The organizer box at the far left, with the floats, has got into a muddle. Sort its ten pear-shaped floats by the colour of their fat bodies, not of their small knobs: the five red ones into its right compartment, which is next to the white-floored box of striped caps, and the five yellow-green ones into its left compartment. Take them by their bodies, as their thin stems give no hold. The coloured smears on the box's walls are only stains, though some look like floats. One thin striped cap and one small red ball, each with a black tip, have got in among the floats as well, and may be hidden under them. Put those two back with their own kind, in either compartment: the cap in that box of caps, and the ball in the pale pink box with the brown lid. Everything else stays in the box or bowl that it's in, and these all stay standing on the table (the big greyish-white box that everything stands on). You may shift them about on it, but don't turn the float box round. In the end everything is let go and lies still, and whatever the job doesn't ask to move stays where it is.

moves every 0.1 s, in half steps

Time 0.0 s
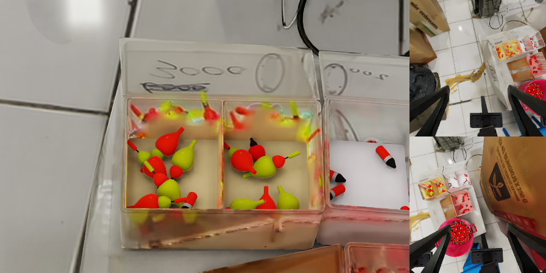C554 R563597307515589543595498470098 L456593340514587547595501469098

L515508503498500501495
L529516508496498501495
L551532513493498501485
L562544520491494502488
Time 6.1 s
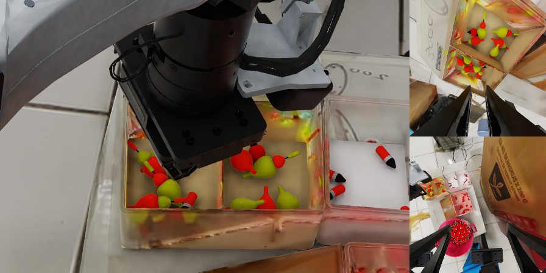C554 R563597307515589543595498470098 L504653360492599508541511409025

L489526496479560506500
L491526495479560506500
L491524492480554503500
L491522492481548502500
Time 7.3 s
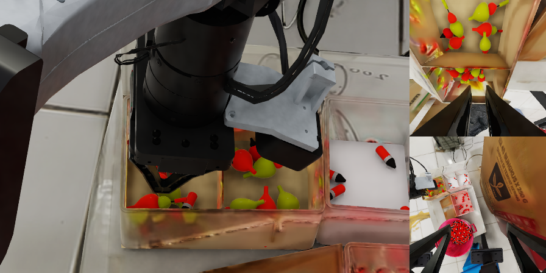C554 R563597307515589543595498470098 L502659361487599502503502400025

L496516488492502496500
L495510491492502496500
L497508492495502497500
L498506494
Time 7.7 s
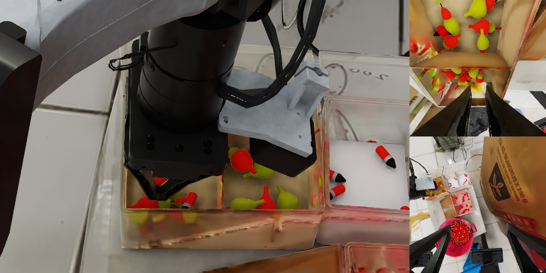C554 R563597307515589543595498470098 L501661360488599499502499400025

L501504494
L503496498
L504494502
L501494502
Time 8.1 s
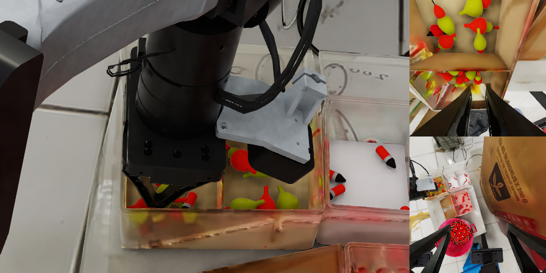C554 R563597307515589543595498470098 L501662360489599498502498400025

L501494502
L501494502
L501494502
L501494502
L501494502
L500500500502498499500
L497506500502496499500
L497506500
L499508498
L500506500
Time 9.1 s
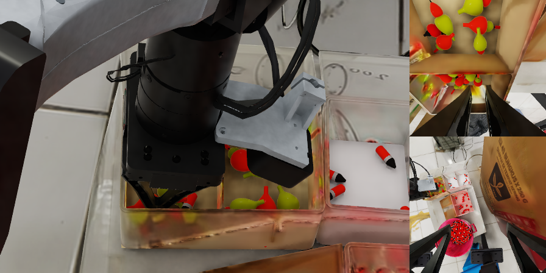C554 R563597307515589543595498470098 L501663360489599498502498400025

L499504498
hold
hold
hold
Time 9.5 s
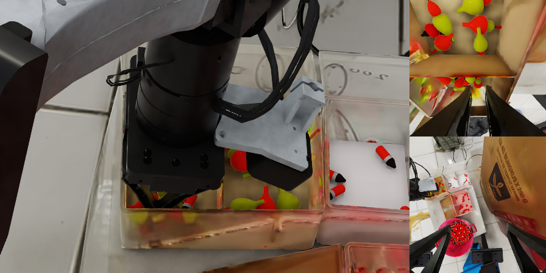C554 R563597307515589543595498470098 L501664360489599498502499400025

hold
L499496498
L500494500
L500494500
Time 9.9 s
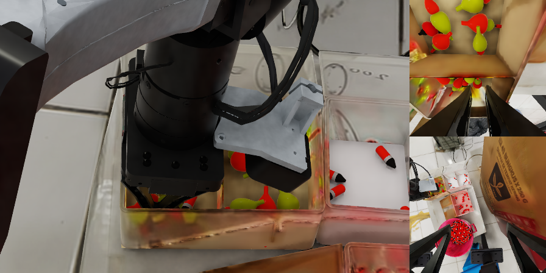C554 R563597307515589543595498470098 L501664359489599498503498400025

L500494500
hold
hold
hold
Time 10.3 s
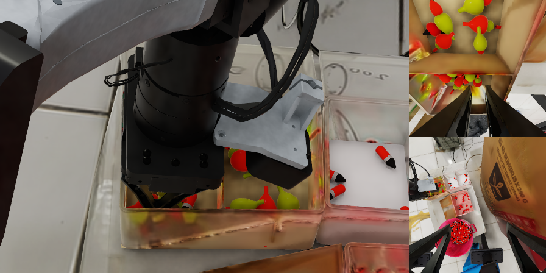C554 R563597307515589543595498470098 L501663359489599499503499400025

hold
L498510501
L498516501
L497522502
L497522502
L497524502
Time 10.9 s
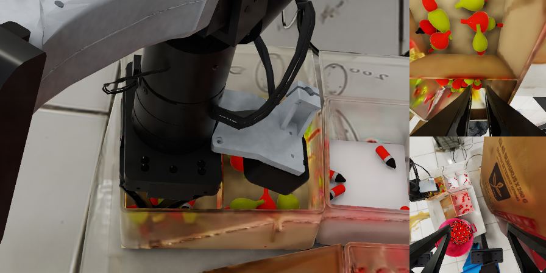C554 R563597307515589543595498470098 L501665359489599499503499400025

L498520501
L498520501
L498524501
L498522501
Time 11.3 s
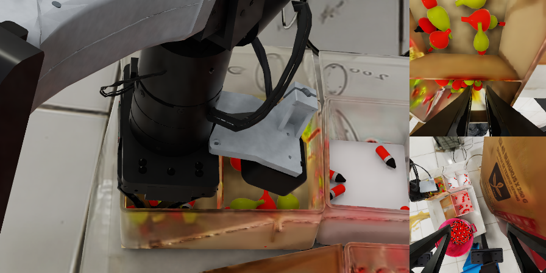C554 R563597307515589543595498470098 L501666359490599499504500400025

L500522500
L500522500497500502495
L500520497497500502495
L500520497497500502493
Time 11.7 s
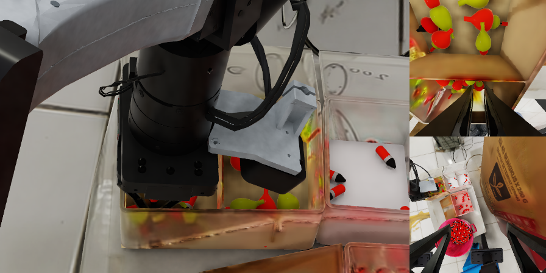C554 R563597307515589543595498470098 L501666360490600500504500400020

L500520497497500502493
L498520497495500504493
L498518497495500504493
L498518497495500504494
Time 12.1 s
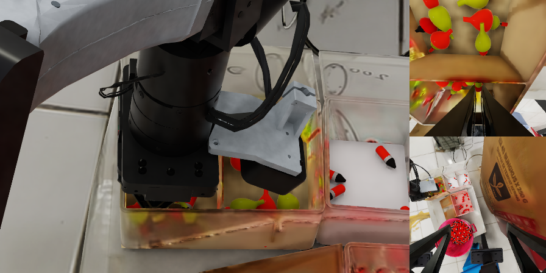C554 R563597307515589543595498470098 L501666360491600500504500400012

L499516498497500502495
L497516500497500502495
L497516500497500502495
L499514498497500502506
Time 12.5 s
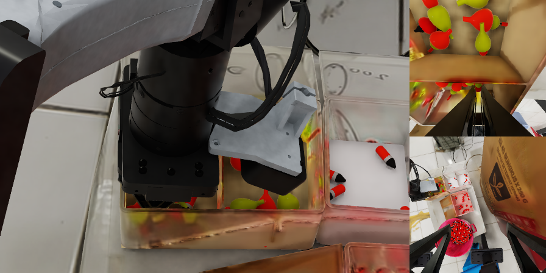C554 R563597307515589543595498470098 L501666360490600499504500400011

L499514498
L499514498
L499514498
L499514498
L499514498
L497514500
L497514500
L499514498
L499514498
L499514498
L499514498
L499514498
L497516500498500501515
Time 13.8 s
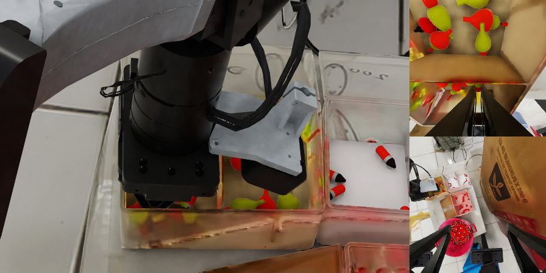C554 R563597307515589543595498470098 L501666360490600499504499400013

L497518500498500501515
L497518500498500501510
hold
L498494501
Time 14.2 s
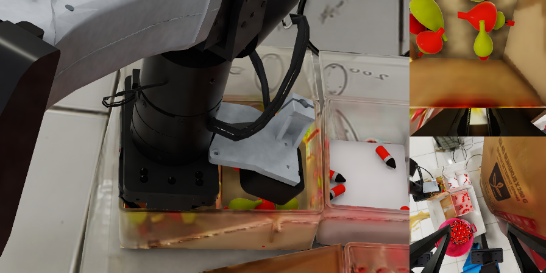C554 R563597307515589543595498470098 L501669360489599498504498400025

L498494501
L498494501503502500495
L498496501503502500495
L500496500502502499493
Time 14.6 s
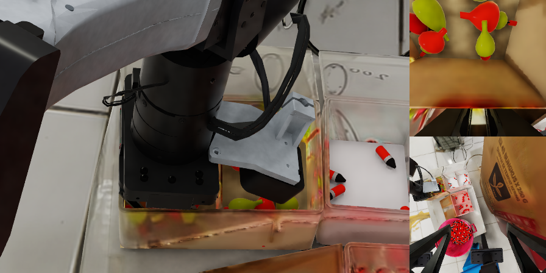C554 R563597307515589543595498470098 L501669360489599499504499400020

L499494498500500500493
L499496496500500500493
L498496494497500500493
L498496494497500500494
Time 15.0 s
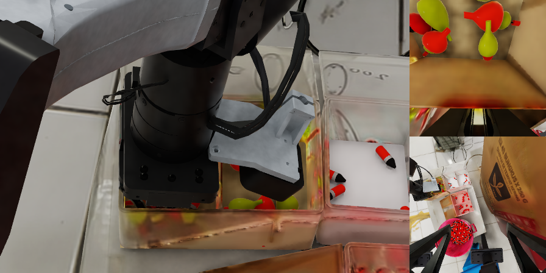C554 R563597307515589543595498470098 L501669361489599499504500400016

L498496494497500500495
L499496493497502500506
L499496493
L498496494
L498496494
L498496494
L499496493
L499496493
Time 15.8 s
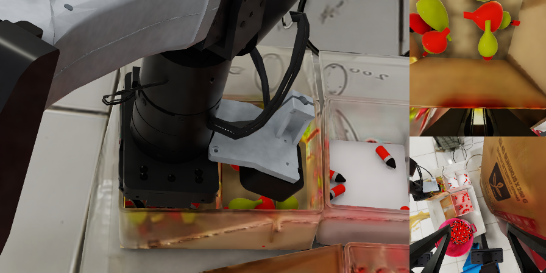C554 R563597307515589543595498470098 L501669360489599499504500400016

L498496494
L499496496
L499496496
L499496496
L500496497
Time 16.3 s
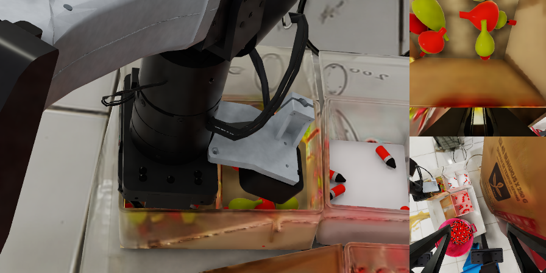C554 R563597307515589543595498470098 L501669360489599498504498400016

hold
hold
L499496506
L499496506
L501486507
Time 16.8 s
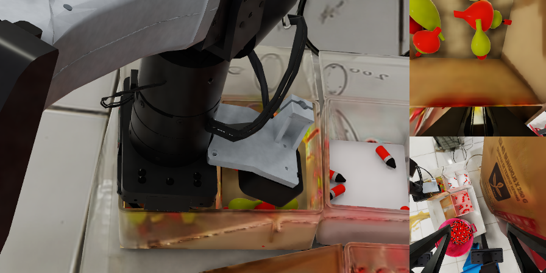C554 R563597307515589543595498470098 L500669359489599497504497400016

L502476506
L505454509
L511434517509498498500
L516412523510498497500
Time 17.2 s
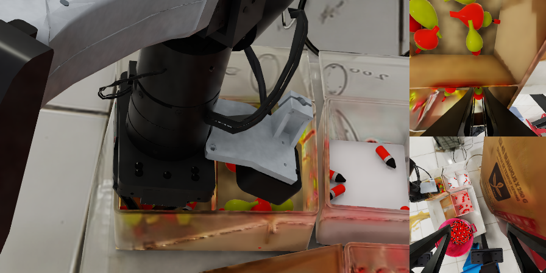C554 R563597307515589543595498470098 L500665358487599493504494400016

L517400522512498496500
L515408519512498496500
L511426511509498498500
L509450508509498498500
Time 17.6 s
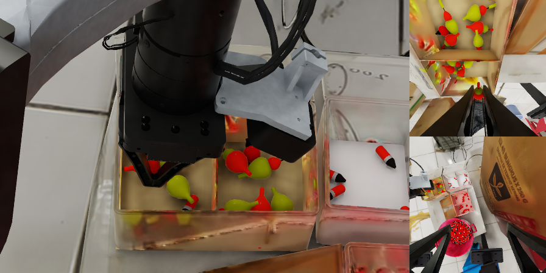C554 R563597307515589543595498470098 L501655359488599494503495400016

L510464510509498498500
L511478514510498497500
L512478519512498496500
L515480522513498494500
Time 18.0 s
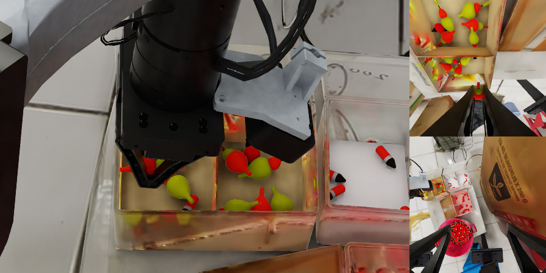C554 R563597307515589543595498470098 L500653358487599492503493400016

L516480523513498494500
L515482522513498494500
L512486519512498496500
L506492513509498498500
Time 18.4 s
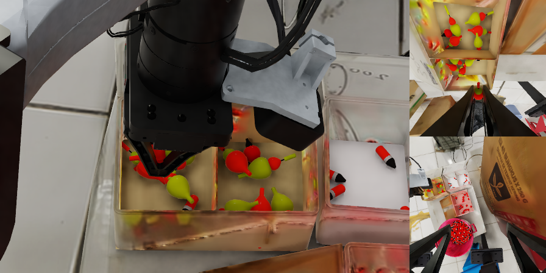C554 R563597307515589543595498470098 L502652359488599495504496400016

L503494510506500498500
L502492509
L501494507
L500496503
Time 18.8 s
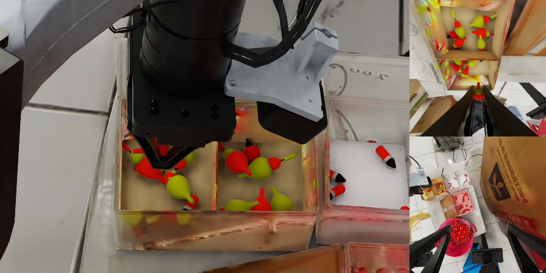C554 R563597307515589543595498470098 L502651360489599498504498400016

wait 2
L496502498
L496504498
L498504497
L498504497
L498504497
L498504497
L498504497
L514502502501504494500
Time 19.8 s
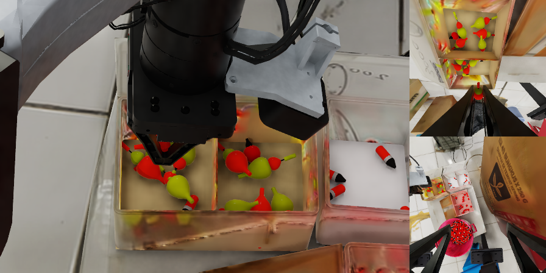C554 R563597307515589543595498470098 L502651361490599499504499400016

L531498506503506488500
L560496514506512475500
L587494520507516464500
L580494518507514467500
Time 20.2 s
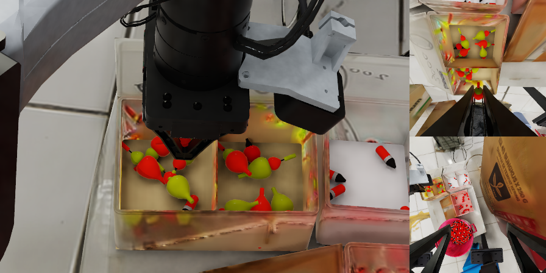C554 R563597307515589543595498470098 L508650362498600501500501400016

L589506522509516463500
L591526522510518461500
L576528519508516468500
L567542514506516469500
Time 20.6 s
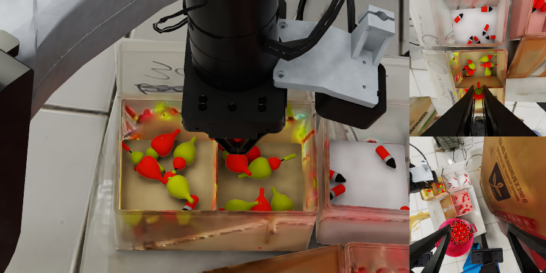C554 R563597307515589543595498470098 L517652364513599505493506400016

L560544514509514470500
L553550512509512470500
L544524514509510475500
L543506519511506479500
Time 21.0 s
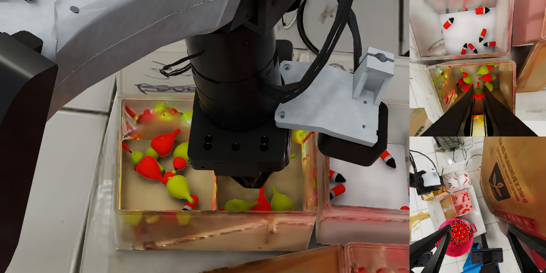C554 R563597307515589543595498470098 L521661364520598504489506401016

L539500520511504481500
L533508512507504487500
L527512505503504490500
L525514503501504492500
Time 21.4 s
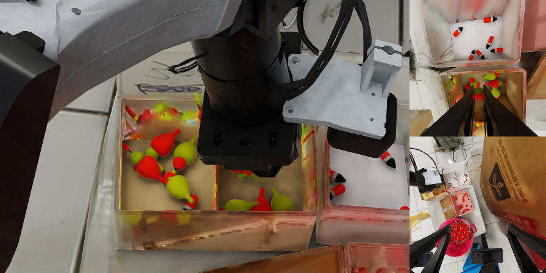C554 R563597307515589543595498470098 L523662366524597508489511401016

L524520501499502493500
L523526500499502493500
L522530498498502494500
L520534497496502495500
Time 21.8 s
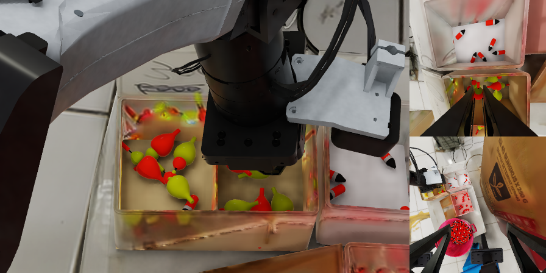C554 R563597307515589543595498470098 L524662367525596510489513401016

L519530495496502495514
L519528495495502497510
L515530493495502497506
L515530493495502497500
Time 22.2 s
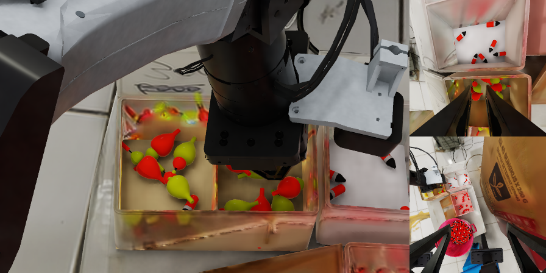C554 R563597307515589543595498470098 L524662367526596510489514402026

L515530493493502498500
L515530493493502498500
L512528493493502498500
L508520497
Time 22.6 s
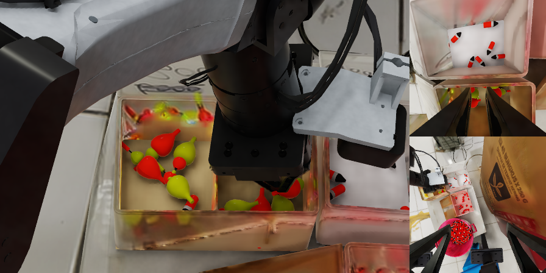C554 R563597307515589543595498470098 L526665366526596507488511401026

L504506502
hold
hold
hold
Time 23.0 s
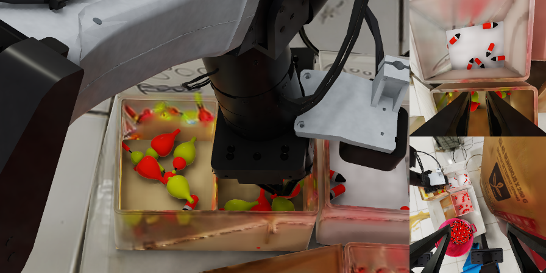C554 R563597307515589543595498470098 L526666366527596507488511401026

hold
L497492502
L496484501
L491476502506506511500
L489468499509514521500
L484464502512522531504
L477470500511528540500
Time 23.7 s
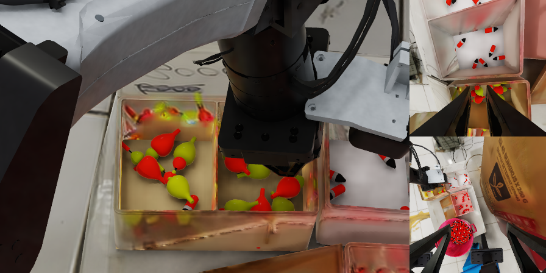C554 R563597307515589543595498470098 L527660368523597511481515403028

L468488498508528542500
L456500496505526545500
L459504494502520534500
L465506494501516530500
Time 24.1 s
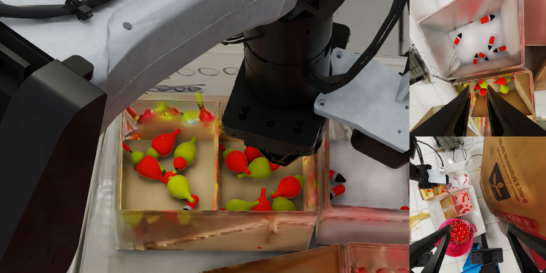C554 R563597307515589543595498470098 L525659369511599512468515406029

L471508495501516527500
L479504496502512522500
L483502495501508517500
L482500494501506514500
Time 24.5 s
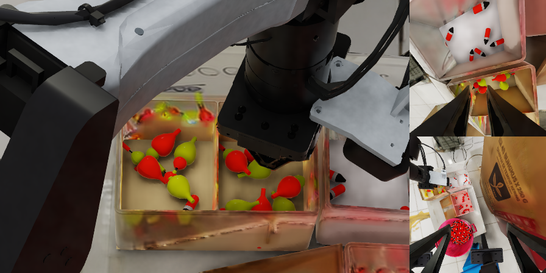C554 R563597307515589543595498470098 L524660369505599512463513408029

L485496497501504512500
L486496496500502510500
L486496496500502510500
L490498497501502507500
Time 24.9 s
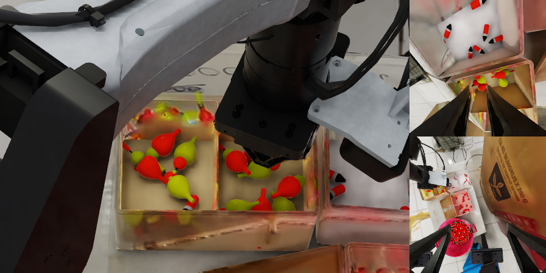C554 R563597307515589543595498470098 L523660369502599513462512408029

L495502497
L496502498
hold
hold
